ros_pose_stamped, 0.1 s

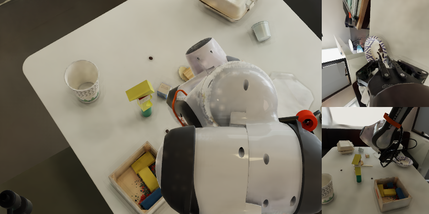R 437 -150 36, -52 -55 -65, 44 48 -76, 22. Camera 119 95 1125, 37 2 -93, 5 -100 0
pose: {position: {x: 0.4369, y: -0.1497, z: 0.0358}, orientation: {x: -0.335, y: -0.845, z: 0.387, w: 0.157}}
gripper: {position: 0.0221}

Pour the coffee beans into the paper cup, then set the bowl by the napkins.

pose: {position: {x: 0.4346, y: -0.1486, z: 0.0313}, orientation: {x: -0.335, y: -0.852, z: 0.373, w: 0.151}}
gripper: {position: 0.0220}
